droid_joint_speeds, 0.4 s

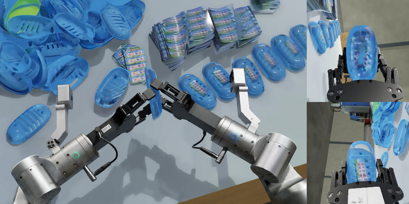R joints -9 10 -8 -99 93 31 7, 469 -52 135, 76 65 6, 9 -1 -100, 58. L joints -12 18 23 -82 -100 51 -14, 454 -23 133, 37 -93 4, -8 1 100, 70. Camera 119 64 816, 44 -13 -89, -28 -96 0

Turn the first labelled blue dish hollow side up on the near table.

[0.00, 0.00, 0.00, 0.00, 0.00, 0.00, 0.00, 0.75, -0.04, 0.08, 0.11, 0.00, -0.08, -0.07, -0.01, 0.59]
